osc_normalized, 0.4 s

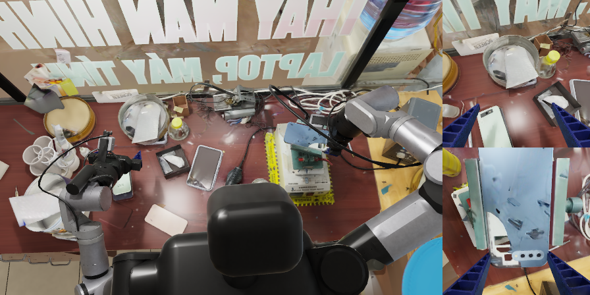R 390 -354 236, 7 16 -98, 93 -36 1, 77. L 431 329 222, 76 -19 -62, -24 -97 0, 103. Camera -6 25 1287, 36 -2 -93, -9 -100 -1

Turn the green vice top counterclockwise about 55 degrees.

[0.111, -0.021, -0.001, -0.002, 0.004, 0.447, -0.41, 0.000, 0.000, 0.000, 0.000, 0.000, 0.000, -1.00]
